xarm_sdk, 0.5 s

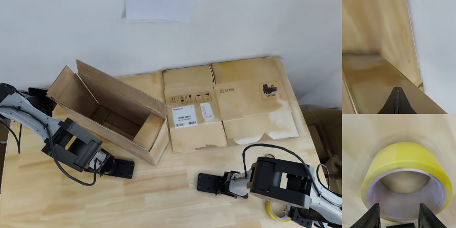R -40 -461 73, 5 15 -99, -96 27 -1, 37. L 179 429 209, 56 -10 -82, 83 3 56, 0. Camera -99 -40 970, 36 6 -93, 16 -99 0
right.set_servo_cartesian([-40.2, -460.6, 72.9, -179.4, 9.0, -105.6])
right.set_gripper_position(323)
left.set_servo_cartesian([178.7, 429.2, 209.1, 145.5, 5.9, 87.9])
left.set_gripper_position(0)

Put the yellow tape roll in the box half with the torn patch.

right.set_servo_cartesian([-19.2, -483.9, 65.0, -180.0, 20.0, -119.6])
right.set_gripper_position(313)
left.set_servo_cartesian([178.5, 429.0, 209.1, 145.5, 5.9, 88.0])
